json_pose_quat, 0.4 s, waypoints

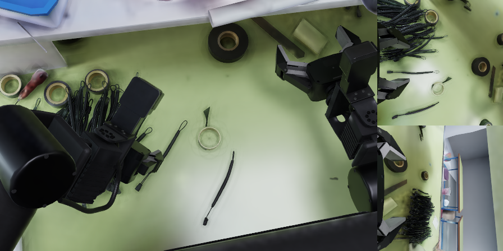R 460 -227 135, 95 15 -28, 15 -99 -2, 107. L 320 95 97, 26 -25 -93, -69 -73 1, 65. Camera 158 34 905, 22 -4 -97, -17 -98 0
{"right": {"position": [0.460, -0.227, 0.135], "rotation": [0.052, -0.800, -0.054, -0.596], "gripper": 0.107}, "left": {"position": [0.320, 0.095, 0.097], "rotation": [0.072, 0.914, -0.363, 0.169], "gripper": 0.065}}

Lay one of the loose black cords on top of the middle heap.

{"left": {"position": [0.303, 0.059, 0.090], "rotation": [0.068, 0.913, -0.369, 0.161], "gripper": 0.063}}
